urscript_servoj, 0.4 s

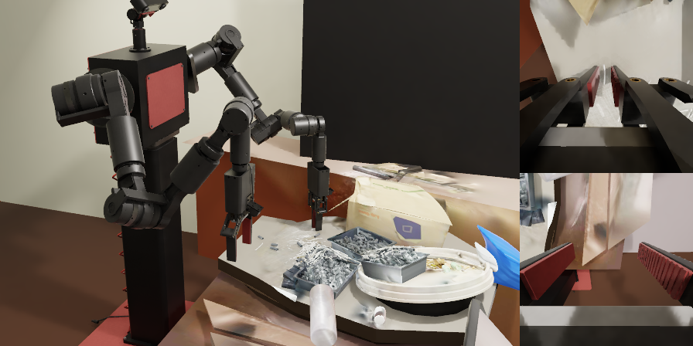R joints -71 62 126 -111 44 143 16, 433 -435 217, -2 1 -100, -1 -100 -1, 86. L joints 41 92 -62 -69 -30 100 -96, 464 201 18, 1 0 -100, 65 -76 0, 17. Camera 937 -1676 912, -32 88 -34, 94 34 0
servoj([-1.2317, 1.0740, 2.2055, -1.9374, 0.7733, 2.4959, 0.2709]) # right
rq_move(0) # right
servoj([0.7142, 1.6139, -1.0898, -1.2032, -0.5321, 1.7471, -1.6733]) # left
rq_move(203) # left

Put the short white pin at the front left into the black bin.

servoj([0.7193, 1.6126, -1.0894, -1.2119, -0.5299, 1.7490, -1.6718]) # left
rq_move(196) # left
